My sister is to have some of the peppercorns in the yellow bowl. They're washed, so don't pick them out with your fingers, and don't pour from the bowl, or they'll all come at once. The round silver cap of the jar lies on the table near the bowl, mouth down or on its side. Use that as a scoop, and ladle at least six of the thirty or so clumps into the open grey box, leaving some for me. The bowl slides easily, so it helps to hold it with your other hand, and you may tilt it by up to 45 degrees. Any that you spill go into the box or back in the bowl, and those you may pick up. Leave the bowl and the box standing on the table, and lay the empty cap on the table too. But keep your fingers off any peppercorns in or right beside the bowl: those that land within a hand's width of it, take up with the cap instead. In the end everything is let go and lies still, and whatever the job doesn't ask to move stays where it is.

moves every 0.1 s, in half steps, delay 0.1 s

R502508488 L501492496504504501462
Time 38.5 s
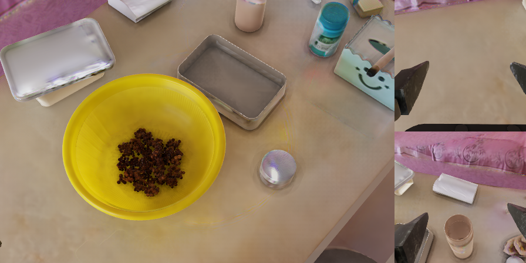C561 R540636441425557532538498592089e659591348 L403678303460558571587501549088e515638209

R502516476500498503500 L504484493509506502462
R505530454500496503500 L504476480514510502470
R508540441499494504500e527494465 L509470476522516502489e488486446
R505536447499496504500e525488474 L502478473516512503500e485484446
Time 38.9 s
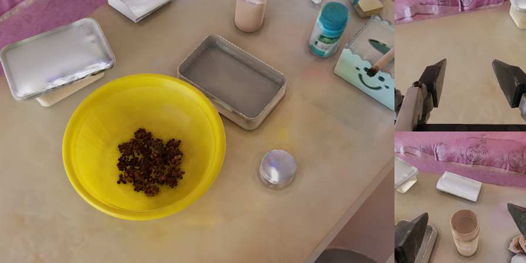C561 R541639435423555531536498593089e661592344 L405673302464550579590498543052e514637206

R510540448499496502500 L513486472513512500500
R508538441500494503500 L524474481518516500500
R509542440500494503500 L518476473516514500500
R507542438499496504500 L529480475515514494500
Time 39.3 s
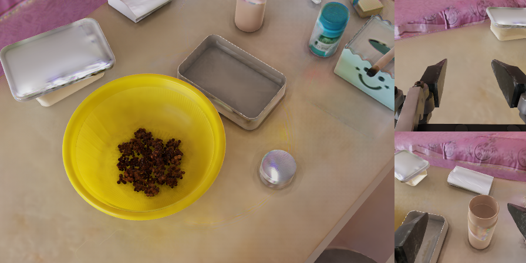C561 R542647423420553529533498594089e666592337 L409666298474538589595494531051e512634197

R506540437499496504500 L544482479515518492500e497488466
R506540440499496504500 L542486481514516493500e496488468
R507540438499494504500 L552494488509516489500
R507544435499494504500 L565500494507516482500
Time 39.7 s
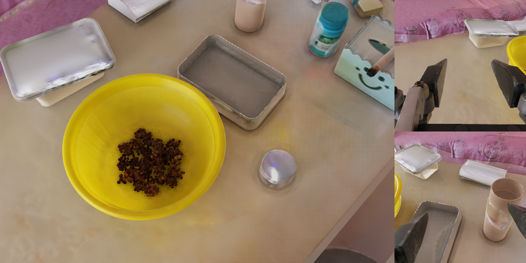C561 R543654412417550526530499596089e668594329 L418662295487530595597485518051e512632193

R507542438499496504500 L562500497504516483500
R507542438499496504500 L563502509498514480500
R507542435499494504500 L564500517494512479500
R507542438497494503500 L563496522494510482500
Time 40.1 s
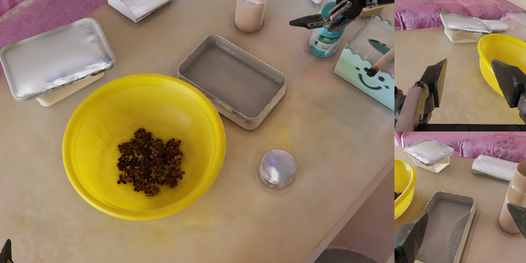C561 R545662400415547523526499597089e670595322 L431663296501531595595471509051e513632190

R507542438497496503500 L556498526490506481500
R509544437499496504500 L554500532487504478500
R510544438499496504500 L550496534487504481500
R510544441499496504500 L542500538486502483500
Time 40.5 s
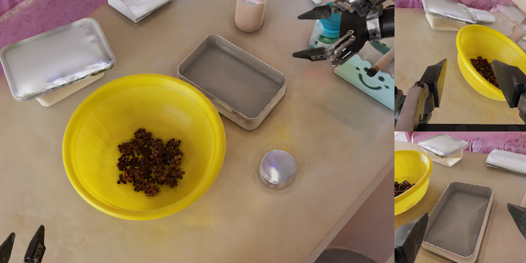C561 R546669388413544520522500597089e671596315 L442664301509539592590457510051e513631189

R509544437499496504500 L536502541483498483500e487500503
R509544440499496502500 L533502538484498484500e441464443
R509544440499496502500 L529508534483498486500
R509542440499496504500 L528530526476498485500
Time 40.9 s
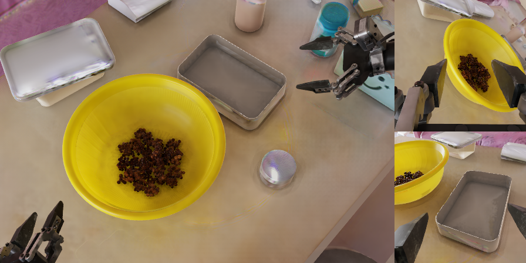C561 R547677377411542517519499598089e671598310 L446664309510547588583448518051e504625183

R509542440499496504500 L532532527478498486500e388426456
R509544440499496504500 L519530527479496488500e399438483
R509544437499496504500 L511534525478494486500
R509544440497496503500 L505530522479494488500
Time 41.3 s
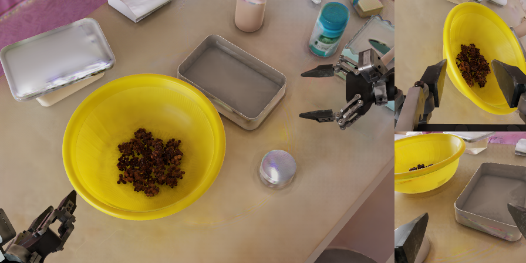C561 R548684365409538515516500599089e670600304 L450670314512559580576442531051e483612175

R509542440499496504500 L502530520481492489500e429464522
R507544438499496504500 L496532517479490488500e433466527
R506544443499496504500 L496532515481492489500
R500536453 L496526515484492491500
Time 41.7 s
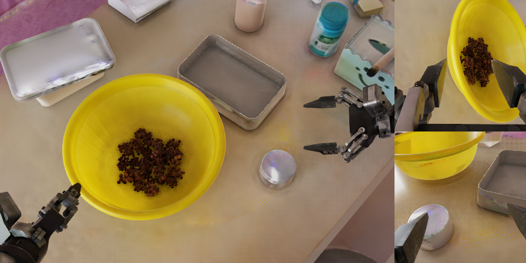C561 R550692353407535511512500599089e668602300 L450676317513568572568441544051e471607180

R497530463500496503500 L497522513486492491500e466488529
R493522471 L498518512488494493500e467486524
R495520478e485518480 L492516506490496497500
R495514481500500503500e485516477 L496512507493496496500
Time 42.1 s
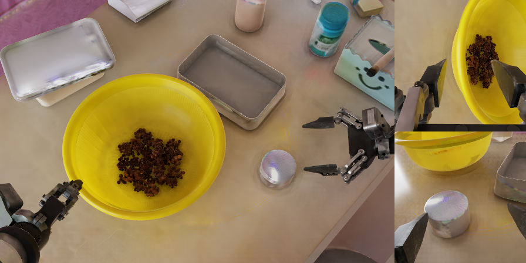C561 R549697346407535509510500600089e666605297 L449679320513574566562442552051e466605185

R496510489 L500508506494496498500e477484512
R495510493499498502500 L499506504496498499500e471474510
R494508492 L496508502496498499500
R494508492 L499508504495498496500
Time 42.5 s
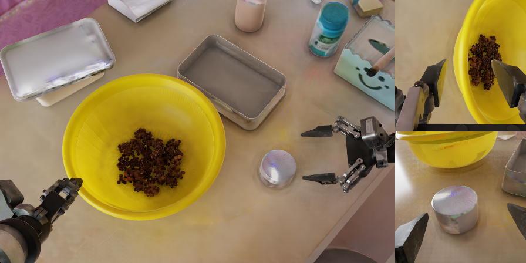C561 R549699344406533508509501600089e664607294 L449681321513576564560442555051e462603187

R493510489502500501500e486514483 L499508504495496496500e477482512
R493508489e485516480 L496504505496496499500e473472511
R496504499 L494506498
R499500504
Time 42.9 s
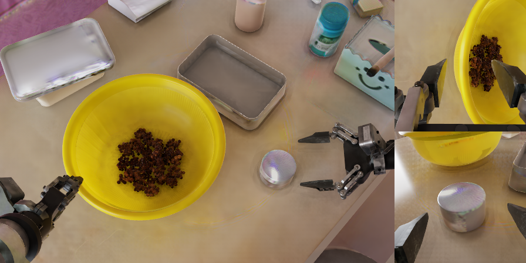C561 R548701342406533508509500600089e663609292 L449682322514577563558443558051e459601189

R499498504
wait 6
R485506496 L510508498
R474512491 L518516497
R462516492 L522528505e489494509
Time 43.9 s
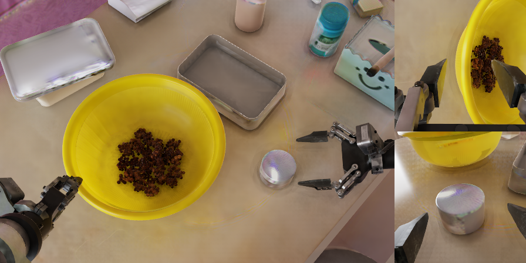C561 R546701342406533509509500600089e662610292 L449683321513577562558443559051e459600190

R464516496 L520528517e485494521
R466512500 L510526516
R474512499 L508522515
R480510499 L507518511
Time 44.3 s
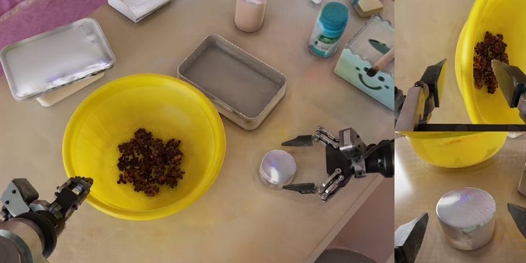C561 R539704342406532509509500600089e658614292 L453689324513577562558443558051e457600193

R486508498 L505512509e484488516
R490506499e486512491 L502512510e480484517
R490506499e486512491 L502512507
R490506502 L504512508
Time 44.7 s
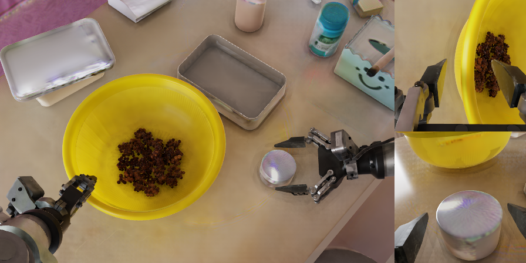C561 R536705341406533508509500600089e656616291 L453691325513577562558443559051e455600195

R490506502 L505510512
R496506499500500500460 L504506508501502498460e493496512
R500504497500500500460 L502502504500502500460e491492508
R501504498500500500460 L498502499500500500460
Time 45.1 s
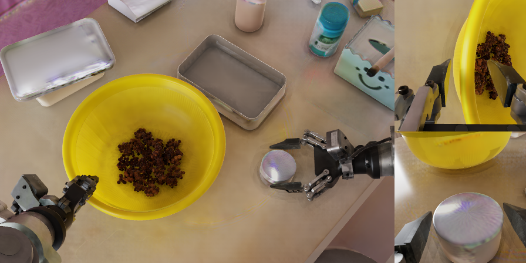C561 R535705342406532509509500600073e654617291 L454693327514577562558443558032e455600197

R501502498500500500460 L500500500500500500477
R501502498498500499460 L502500501500500500480
R501502498498500499460 L503500500500500500480
L501500498500500500480
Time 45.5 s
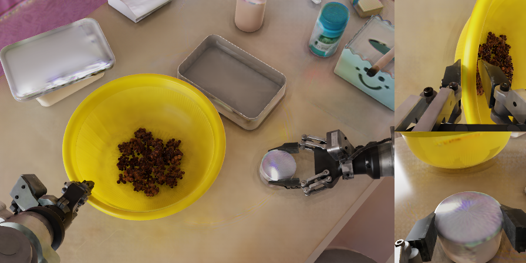C561 R535705342406532509509500600064e654617291 L453693327514577562558443558020e454599197

hold
hold
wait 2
R501496498507496498490 L500502500504500495490
R501492498511494496490 L498506499509500489490
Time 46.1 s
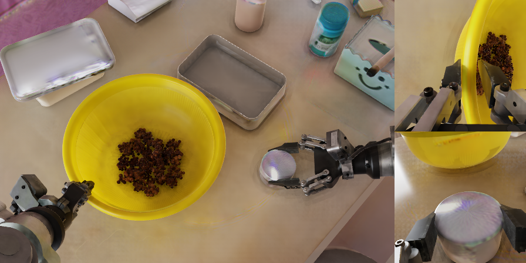C561 R535705342406533508508498600064e655617291 L454692327515576563558441557020e455600197

R500482500522490492490 L494514495518500481490
R500474503530486489490 L488518493523498475490
R498466506532484490490 L485528487525498474490e504508508
R496464507533482491490 L488532490525498474490e503516524
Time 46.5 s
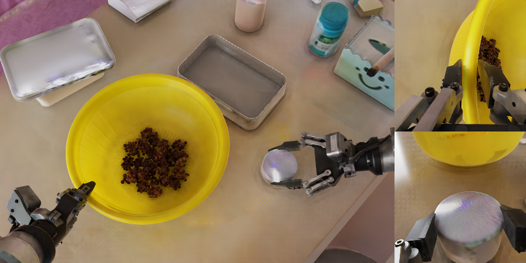C561 R535703341408538506499483598064e658614292 L454693327525563573548426547019e456601197

R495466509535482490490 L489538491523498472490
R494466510535482490490 L491540492523498472490
R491466514533482491490 L491536492518498479490
R490468515532480490490 L489532491514498483490
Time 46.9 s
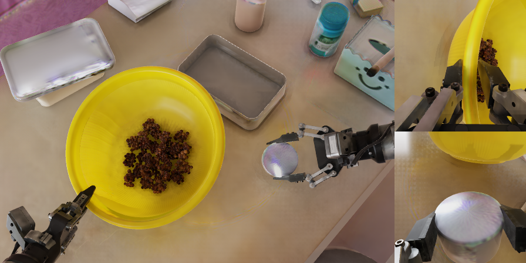C561 R535697342411545503482458589064e662611295 L454698327537539584530409529019e458607204

R487470518532480490490 L491524492506498492490
R485470521533478491490 L491518492
R482472521532478493490 L495506493489500509490e482476487
R479472525532478493490 L495500493481500516490e475460471
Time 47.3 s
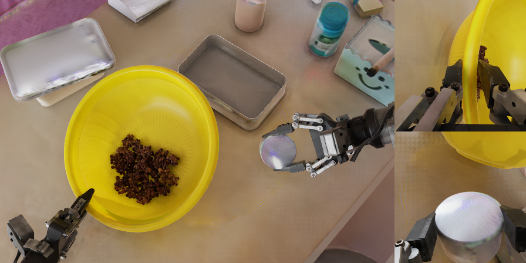C561 R533694345415552501465442573064e663609300 L453700327536537586528408528019e458608206

R479474522532476493490 L501486496476502522490
R479476522532476493490 L507478498475502526490
R481478523531476492490 L509472502474502528490
R479478522531474492490e498492558 L510470503474502528490
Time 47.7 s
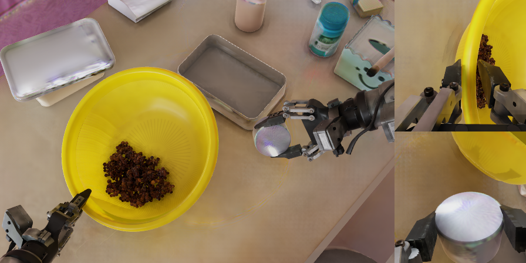C561 R531691349419558499450431552064e664608308 L452697326527558576543422544020e454600200

R478478523531474492490e495492561 L510472506474502528490
R478478523529472493490 L510474506474502528490
R476478522529472493490 L510482506480502520490
R478480523529472493490 L507488504487502512490
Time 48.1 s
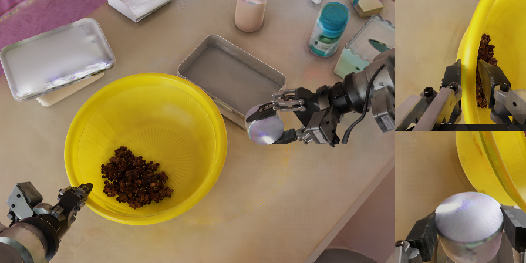C561 R528688354423564497438426526064e663606319 L453693327515575564557440557020e451595198

R476478519528472495490 L505494504495500506514e487486510
R478480520526470493490 L503498503499500502508e488486508
R476480519526470493490 L501500498500502500507
R475478521528470495490
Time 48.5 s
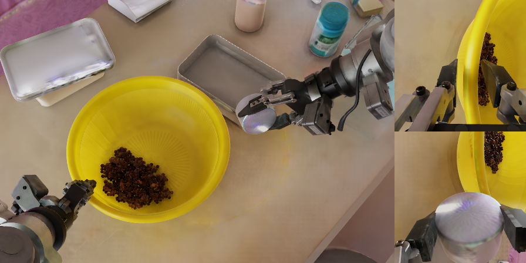C561 R525686357428569494431428498064e660605329 L454693327514577562558443558028e450594199

R473478517526468493490 L499498502500500500472
R475478518526468493490e476482569 L499500502500500500472
R472478518525468495490e475476570 L499500502500500500480
R474480515525468495490 L499500502500500500480
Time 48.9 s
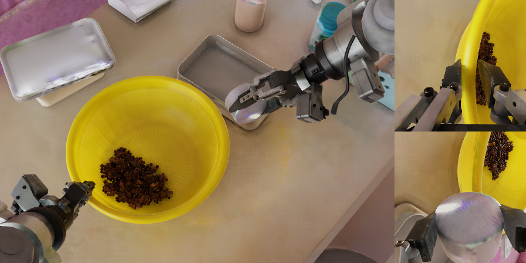C561 R521683360433574492431434470064e655603340 L454693327514577562558443558020e450593199

R473480514525468495490 L499500502500500500480
R473480514524468494490e467478561 Le493490505
R471480512522466495490e463472568 Le492488504
R474480515525466495490
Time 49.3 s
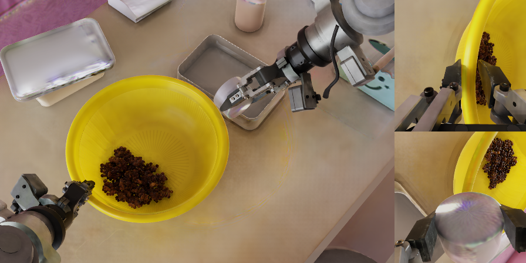C561 R516680362439578489439444444064e649601351 L454693327514577562558443558020e449593200

R473482511522466495490
R468480507521466497490e458482551
R466480506521466497490e457474555
R474482509521464494490
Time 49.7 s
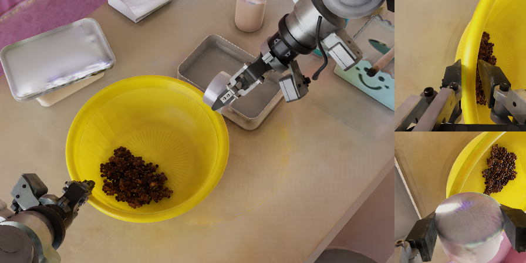C561 R511677363445582488453457423064e641596360 L454693327514577562558443558020e449592200

R471480507519464495490
R469480508519466495490
R474482507519464495490
R474482507519462495490
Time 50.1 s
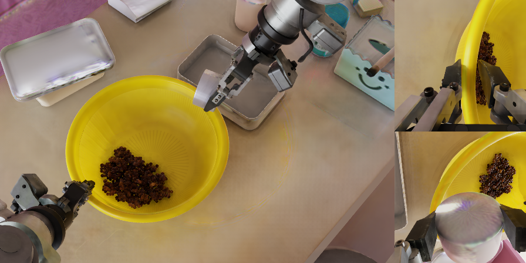C561 R506674362451586484473468409064e631588372 L454693327514577562558443558020e449592200

R474484507519464495490 Le493490505
R474482507519464495490 Le492488504
R470482501517462496490
R469482503515462497490
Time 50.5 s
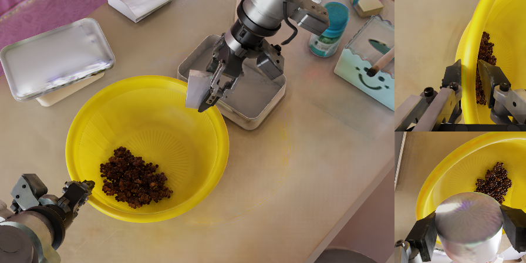C561 R501672361458589483498480402064e620576381 L454693327514577562558443558020e448591201

R469484506515462497490
R471486504515462497490e434450523
R469486503515462497490
R469486503515462497490
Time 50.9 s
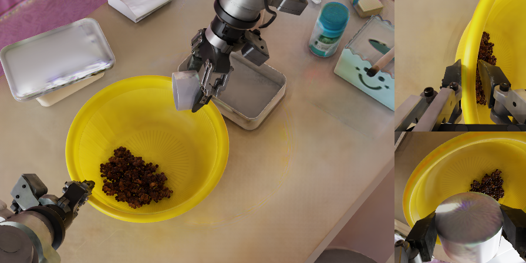C561 R496670361465592481525489404064e607566386 L454693327514577562558443558020e448591201

R467492501513462497490
R470496501511462499490e423442508
R476506503510462498490e422440505
R487514510513462497490
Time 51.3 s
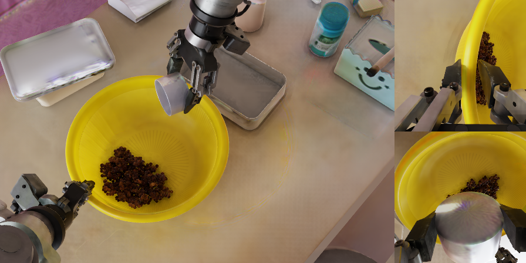C561 R491670360472593478551495414064e594559387 L454693327514577562558443558020e448591201

R489524509513464497490
R493532502509466495490e438480493
R490546499508478494490e434492492
R490554502511488493490
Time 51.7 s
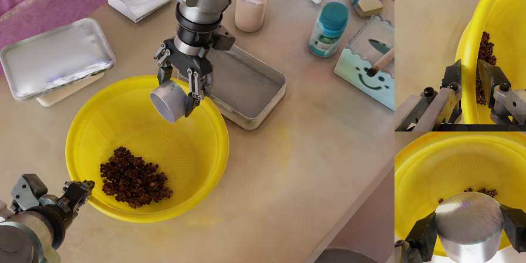C561 R490676360478595478567499426064e584555387 L454693327514577562558443558020e448591201

R494548498508492494490
R495542493505496494490 Le495490503
R494534498 Le495490503
R495530496504500498490
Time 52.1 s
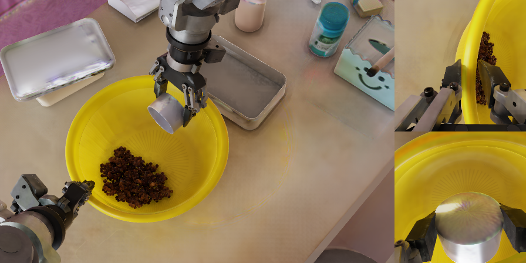C561 R489686359483597482571500429064e574558385 L454693327514577562558443558020e447590201

R497524497504500498490e474502491
R495518496e472496492
R496514502503500497490
R493510505
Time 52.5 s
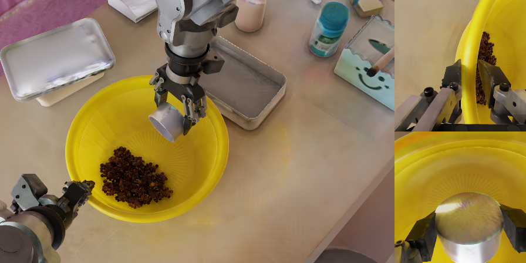C561 R489690359484597484571500429064e571559383 L454693327514577562558443558020e447590201

R494512500503500497490
R497514497
R497510497
R498504499
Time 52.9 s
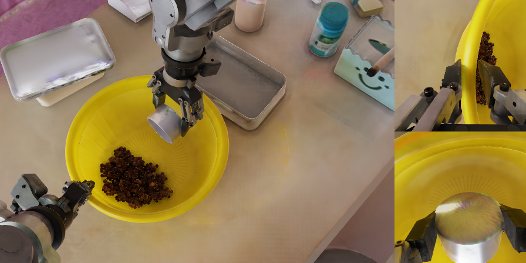C561 R488693359486598485571499429064e568560382 L454693327514577562558443558020e447590201

Re491492498
Re491490498
R496496502
R493496502
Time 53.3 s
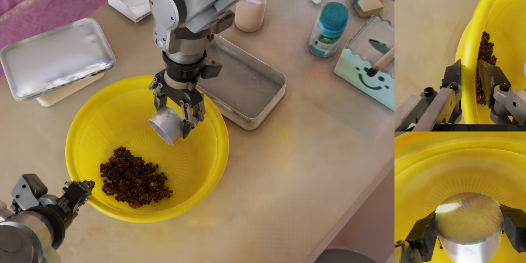C561 R489693358486598484571499429064e567559382 L454693327514577562558443558020e447590201

R496496502
hold
hold
hold
